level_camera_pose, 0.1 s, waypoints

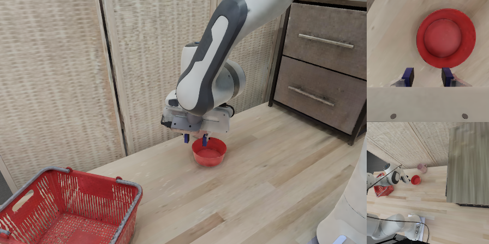R 31 463 631, 0 100 1, 96 1 -29, 47. Camera 566, -1 53 85, 100 2 0
R508616408500600501596501471047

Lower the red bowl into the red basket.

R507620419500600501596500471045
